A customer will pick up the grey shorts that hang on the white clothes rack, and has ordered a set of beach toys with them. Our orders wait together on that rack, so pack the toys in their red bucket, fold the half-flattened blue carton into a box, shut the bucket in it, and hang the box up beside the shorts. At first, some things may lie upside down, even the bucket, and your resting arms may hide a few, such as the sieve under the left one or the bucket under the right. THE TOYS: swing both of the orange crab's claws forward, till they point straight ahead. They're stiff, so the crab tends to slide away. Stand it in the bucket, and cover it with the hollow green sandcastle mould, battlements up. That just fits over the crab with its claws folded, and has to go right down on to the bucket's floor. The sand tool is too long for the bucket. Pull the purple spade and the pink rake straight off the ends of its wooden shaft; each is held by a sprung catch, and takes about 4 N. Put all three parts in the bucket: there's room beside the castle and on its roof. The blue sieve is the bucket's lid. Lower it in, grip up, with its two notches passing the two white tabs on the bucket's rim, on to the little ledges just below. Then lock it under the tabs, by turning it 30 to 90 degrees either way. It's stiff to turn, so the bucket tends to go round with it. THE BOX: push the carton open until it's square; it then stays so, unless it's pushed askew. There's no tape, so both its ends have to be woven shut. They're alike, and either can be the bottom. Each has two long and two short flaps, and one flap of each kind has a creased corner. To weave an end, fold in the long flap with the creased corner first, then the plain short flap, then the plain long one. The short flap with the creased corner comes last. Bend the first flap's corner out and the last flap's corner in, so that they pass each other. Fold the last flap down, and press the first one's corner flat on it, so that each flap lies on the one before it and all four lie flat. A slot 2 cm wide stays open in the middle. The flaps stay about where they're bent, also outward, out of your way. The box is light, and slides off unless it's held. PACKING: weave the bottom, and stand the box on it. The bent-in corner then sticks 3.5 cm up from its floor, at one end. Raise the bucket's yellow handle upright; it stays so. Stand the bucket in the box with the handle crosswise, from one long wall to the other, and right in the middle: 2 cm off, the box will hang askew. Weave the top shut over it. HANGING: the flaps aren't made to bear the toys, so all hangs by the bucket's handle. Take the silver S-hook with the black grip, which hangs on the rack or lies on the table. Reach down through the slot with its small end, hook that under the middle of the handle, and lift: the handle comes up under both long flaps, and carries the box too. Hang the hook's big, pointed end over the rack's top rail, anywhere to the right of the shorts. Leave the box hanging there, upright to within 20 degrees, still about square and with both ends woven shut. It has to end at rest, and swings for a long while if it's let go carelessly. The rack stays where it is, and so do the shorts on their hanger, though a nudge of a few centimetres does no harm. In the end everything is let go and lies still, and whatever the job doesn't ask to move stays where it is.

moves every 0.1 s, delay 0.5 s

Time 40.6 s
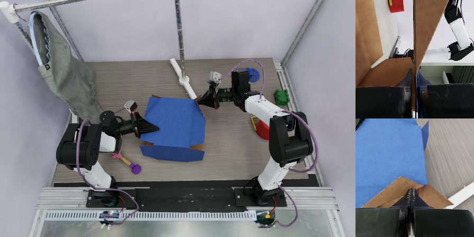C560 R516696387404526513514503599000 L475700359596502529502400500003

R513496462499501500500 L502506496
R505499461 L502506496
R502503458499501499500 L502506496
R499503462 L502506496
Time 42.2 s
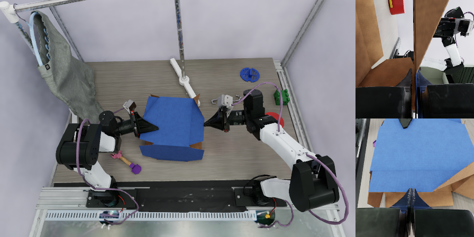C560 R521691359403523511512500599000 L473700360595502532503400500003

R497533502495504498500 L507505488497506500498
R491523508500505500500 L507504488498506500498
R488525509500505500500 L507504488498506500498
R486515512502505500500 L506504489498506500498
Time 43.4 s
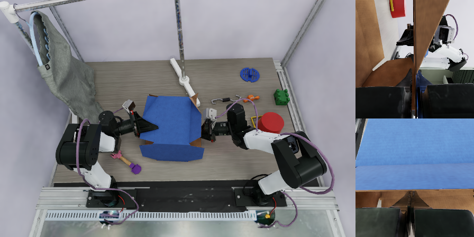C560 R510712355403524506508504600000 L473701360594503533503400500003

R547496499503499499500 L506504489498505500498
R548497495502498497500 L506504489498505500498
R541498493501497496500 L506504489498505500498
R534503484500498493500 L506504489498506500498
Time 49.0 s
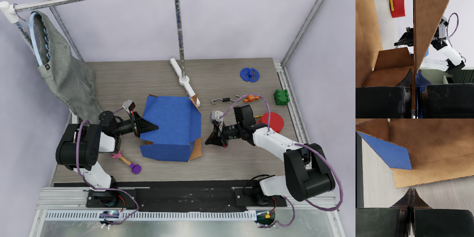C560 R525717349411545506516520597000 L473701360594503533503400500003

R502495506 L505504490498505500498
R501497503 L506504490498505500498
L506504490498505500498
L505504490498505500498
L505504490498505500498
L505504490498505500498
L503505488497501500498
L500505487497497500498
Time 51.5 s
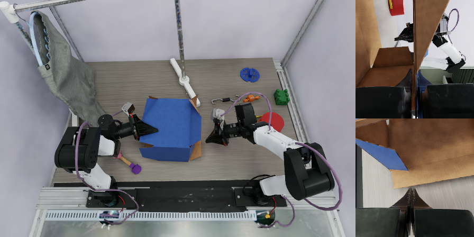C560 R525716351410543506516520597000 L473700357594502534502400500003

R478497498478505514500 L503508497
R478499495477505513500 L503508497
R474500499479507512500 L502507497
R471501504482509510500 L502507497
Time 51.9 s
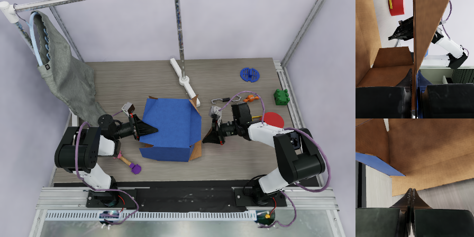C560 R521720354407537502518539590000 L473700357594502534502400500003

R477497504490506508500 L503508497
R486492503497504505500 L503508497497501501498
R495490493501505503500 L502507497
R498493482501506501500 L502507497
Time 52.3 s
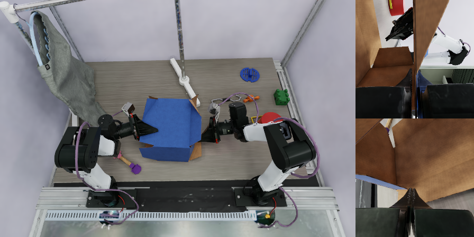C560 R515721355403526502518562576000 L473700357594502534502400500003

R508498469502503501500 L503508497
R515497466504500501500 L503508497
R516495466503500501500 L502507498
R514495463500499500500 L502507499
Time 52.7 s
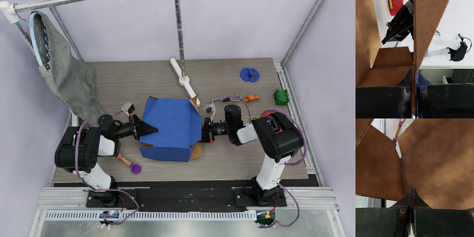C560 R510722355402520501515570569000 L473700357594502534502400500003

R508491462497500499500 L502507499
R505489465496502499500 L502508499
R501490475499501500500 L502508499
R499494486501500500500 L502507499
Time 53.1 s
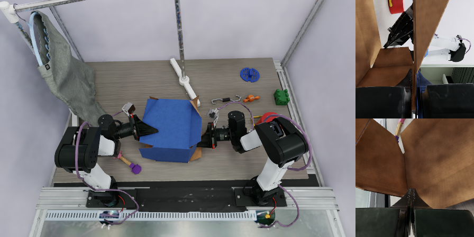C560 R513722348402520505518570569000 L473700356595502532502400500003

R505489507502500500500 L502507499
R511480521502499499500 L502507499
R517462525503498500500 L502507499
R522450525503499500500 L502507499
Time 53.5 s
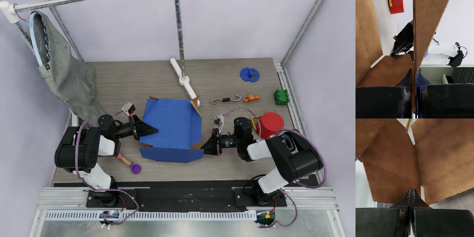C560 R516718339402519504516570570000 L473700356595502532502400500003

R525450512504498499500 L502507499
R526455505503497497500 L502507499
R525459505506497496500 L502507499
R524460506509498495500 L502507499
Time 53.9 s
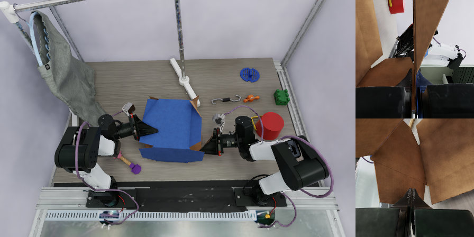C560 R518713341402518503515569571000 L473700356595502532502400500003

R504470505509499494500 L502507499
R485481506508500494500 L502507499
R474491507506502494500 L502508499
R465492513505503495500 L502507499
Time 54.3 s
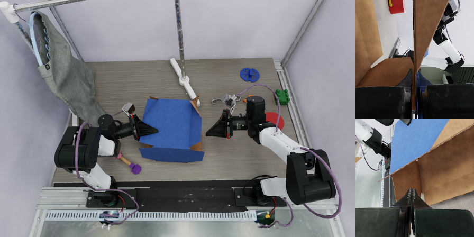C560 R525695352402517506515561578000 L473700356595502532502400500003

R462489521505505497500 L502507499
R462487525504506498500 L502507499
R474493519503505499500 L502507499
R487497512502505499500 L502507499
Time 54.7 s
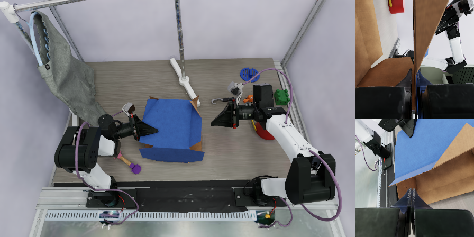C560 R527684355402520506515552584000 L473700356595502532502400500003

R496509507503504500500 L502507499
R498521506503504500500 L502507499
R501530504504502500500 L502507499
R505536501504501500500 L502507499
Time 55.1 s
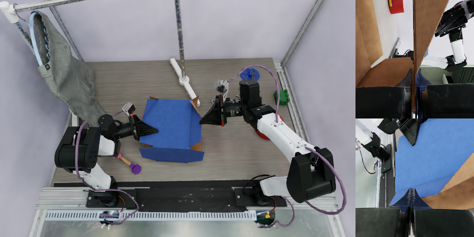C560 R516683357403522504515550585000 L473700356595502532502400500003

R505535501504501500500 L502507499
R506533501505501500500 L502507499
R504535501503502499500 L502507499
R503536502502503499500 L502508499
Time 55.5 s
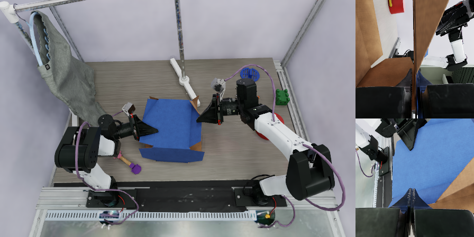C560 R514684358402521505515549586000 L473700356595502532502400500003

R498537502500504498500 L502507499
R495537503498506498500 L502507499
R489536503498506498500 L502507499
R486535503499506498500 L502508499
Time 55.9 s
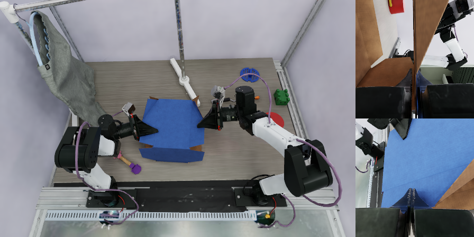C560 R516695358402522505515549586000 L473700356595502532502400500003

R481522505501505499500 L502507499
R480509507503505499500 L502507499
R481501508504505500500 L502507499
R481498508504505500500 L502507499
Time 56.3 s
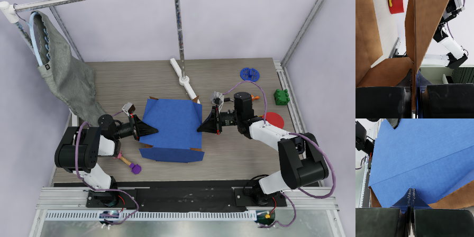C560 R515704358403522506516550585000 L473700356595502532502400500003

R487499505504503500500 L502507499
R492500502504501500500 L502507499
R510498499508499498500 L502507499
R525497497513497496500 L502507499
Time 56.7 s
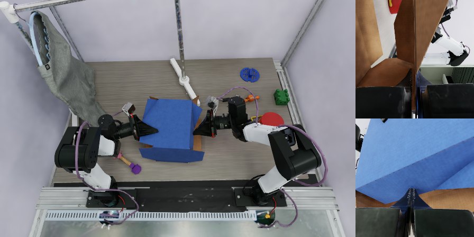C560 R511709358403523506517551584000 L473700356595502532502400500003

R527496496513496495500 L502508499
R531489492515496495500 L502507499
R527487487514495494500 L502507499
R526488485512495494500 L502507499
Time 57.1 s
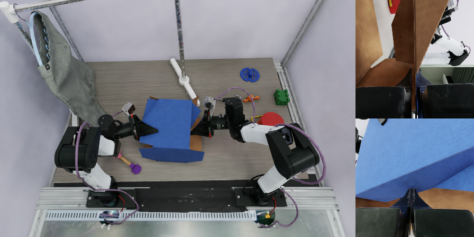C560 R509710358403523506517550585000 L473700356595502532502400500003

R520490487509496495500 L502507499
R516494487507497496500 L502507499
R513497486505497495500 L502507499
R512496487505498496500 L502507499
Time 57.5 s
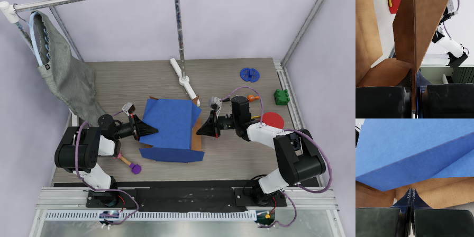C560 R516709357404526506517541590000 L473700356595502532502400500003

R511493489505498496500 L502507499
R509493491505499497500 L502507499
R509493492504499497500 L502507499
R508494492504500497500 L502507499
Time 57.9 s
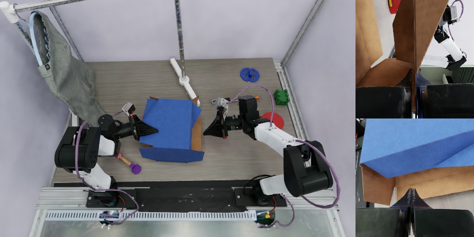C560 R523706355405529506516532594000 L473700356595502532502400500003

R508494493504500497500 L502507499
R506494495504500497500 L502507499
R504496497503500498500 L502508499
R503497499 L502507499
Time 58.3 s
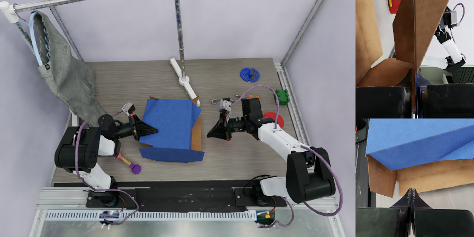C560 R526705352406532506515528595000 L473700356595502532502400500003

R502498500 L502507499
R502498500 L502508499
R501497501 L502507499
R501497501 L502507499
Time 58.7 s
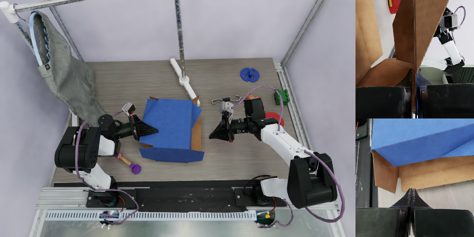C560 R528703350406534506515526595000 L473700356595502532502400500003

R501497501 L502507499
R501497501 L502507499
R501497501 L502507499
R501497501 L502507499
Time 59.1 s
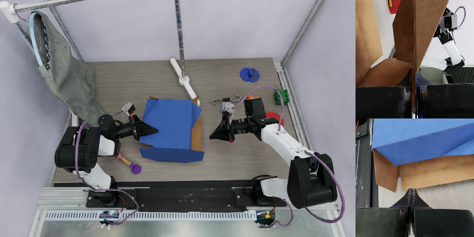C560 R528704350406534505515526595000 L473700356595502532502400500003

R501497501 L502507499
R501497501 L502507499
R501499501 L502507499
L502507499
L502507499
L502508499
L502508499
L502507499
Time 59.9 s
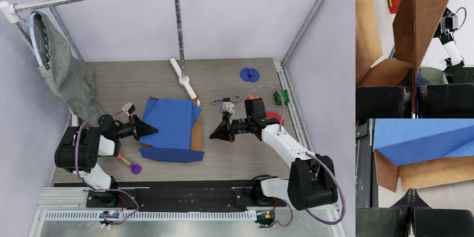C560 R528703350406534506515524596000 L473700356595502532502400500003

L502507499
L502507499
L502507499
R505507488501499499500 L502507499
R510514476 L502507499
R511516471501498499500 L502508499
R508528464504497495500 L502507499
R502534462508496492500 L502507499
R499538457508496491500 L502508499
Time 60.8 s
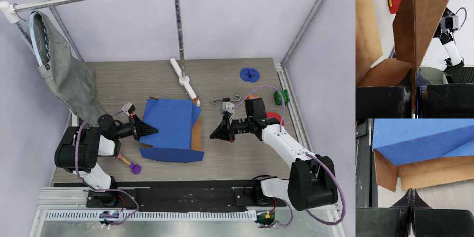C560 R528703350406534507515524596000 L473700356595502532502400500003

R497536456506497491500 L502507499
R497528467504498493500 L502507499
R484523477504499494500 L502507499
R471520483505499494500 L502508499
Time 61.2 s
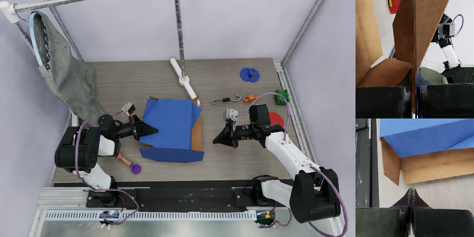C560 R532705344407536509516517597000 L473700356595502532502400500003

R472516490504500495500 L502507499
R469508502503504497500 L502507499
R466501514502508499500 L502507499
R462499515502507500500 L502507499
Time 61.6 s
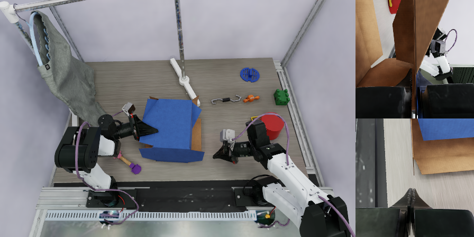C560 R531713331410542508511506599000 L473700356595502532502400500003

R470497518503502502500 L502507499
R481489528507499505500 L502507499
R491486533507499506500 L502507499
R496490531505497504500 L502507499
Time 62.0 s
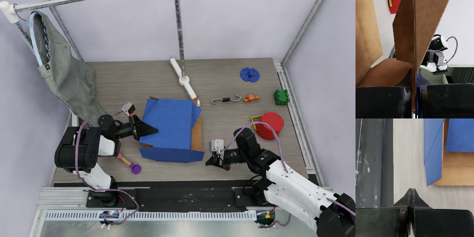C560 R522716325411546505506500600000 L473700356595502532502400500003

R493492527504496504500 L502507499
R488491528505495505500 L502507499
R484492527504496505500 L502507499
R481492528504498505500 L502507499
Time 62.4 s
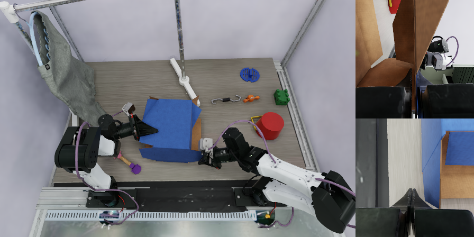C560 R516719329414550506507501600000 L473700356595502532502400500003

R480493523503501504500 L502507499
R480494516501503503500 L502507499
R479493511502503503500 L502507499
R478493509502503503500 L502508499
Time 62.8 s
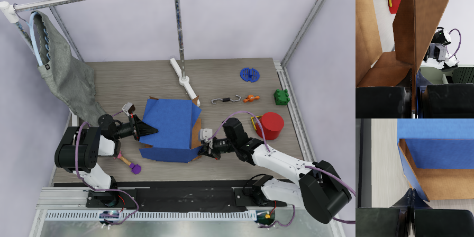C560 R516718338413549506507500600000 L473700356595502532502400500003

R483495504502500503500 L502507499
R488497500502498503500 L502507499
R506498496501496503500 L502507499
R521500493501495502500 L502507499
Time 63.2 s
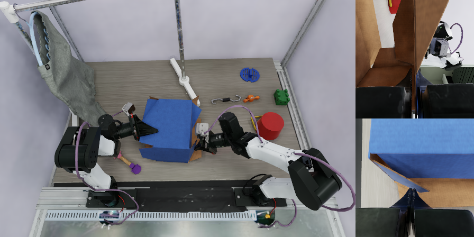C560 R512718343413549507508501600000 L473700356595502532502400500003

R530501489500494502500 L502507499
R532502491492497504500 L502507499
R527506490482499505500 L502507499
R518508498474502507500 L502507499
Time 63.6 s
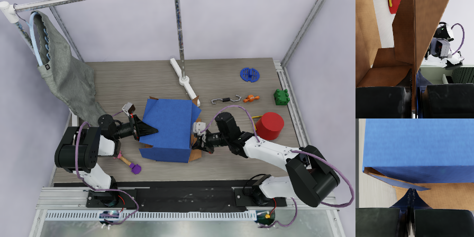C560 R510718344414550508510500600000 L473700356595502532502400500003

R510506505471503508500 L502507499
R500499513471503510500 L502508499
R496493518471504511500 L502507499
R495492519471505511500 L502507499
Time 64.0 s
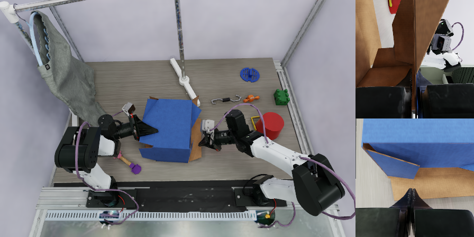C560 R518715346412547511511499599000 L473700356595502532502400500003

R495493519470506511500 L502507499
R496494519470507511500 L502507499
R496495519470507511500 L502507499
R496494521471506511500 L502507499
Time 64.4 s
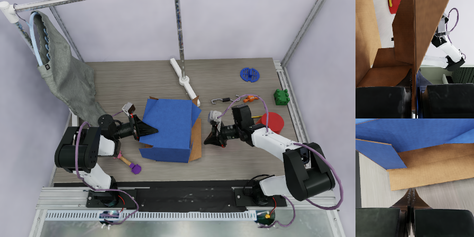C560 R523718351411545507519522596000 L473700356595502532502400500003

R496493523472506512500 L502507499
R496493524473506512500 L502507499
R497494523473506512500 L502507499
R497494523474506512500 L502508499
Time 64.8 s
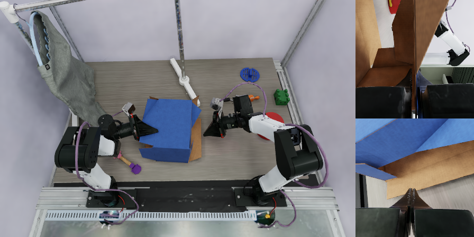C560 R523716360409540505525545586000 L473700356595502532502400500003

R497493525474506512500 L502507499
R497493524474506512500 L502507499
R497493525473506512500 L502507499
R495494524473506511500 L502507499
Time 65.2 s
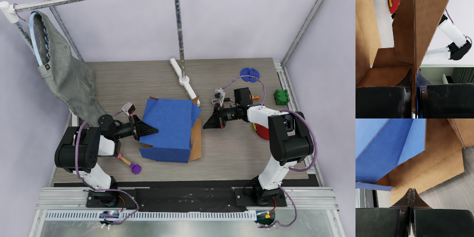C560 R524716370406535505528566570000 L473700356595502532502400500003

R493494525473505511500 L502508499
R479496521481504508500 L502508499
R466498518488503505500 L502507499
R462500512494502502500 L502507499
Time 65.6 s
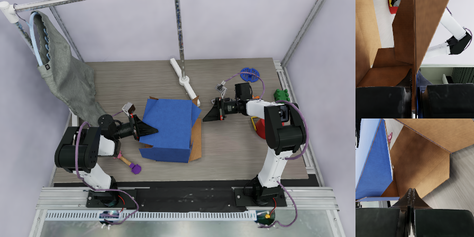C560 R524715379405529507529582550000 L473700356595502532502400500003

R472495499497499501500 L502507499
R487490488498497501500 L502507499
R500485486 L502507499
R504479484 L502507499
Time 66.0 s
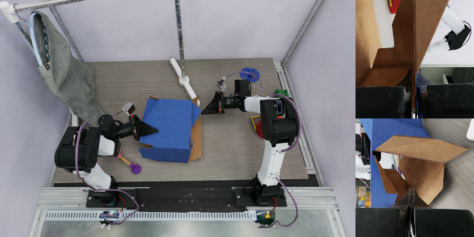C560 R522715387404525509526592528000 L473700356595502532502400500003

R506474483 L502507499
R508474481501498502500 L502507499
R503479481497500501500 L502507499
R497483481493501500500 L502507499
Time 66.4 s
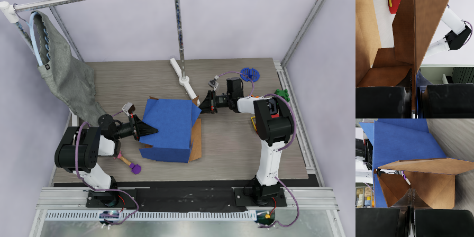C560 R514714387403524507525594524000 L473700356595502532502400500003

R495488484495500501500 L502508499
R495491489498498502500 L502507499
R496494490500497502500 L502507499
R496495490500497502500 L502507499
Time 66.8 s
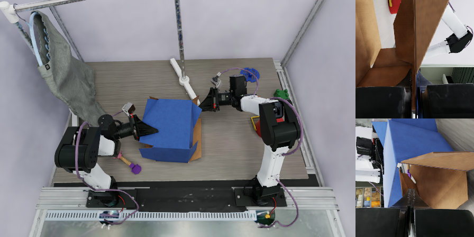C560 R516706385403524508525593526000 L473700356595502532502400500003

R496495490500497502500 L502508499
R496495490500497502500 L502508499
R496495490500497502500 L502507499
R496495490500497502500 L502507499
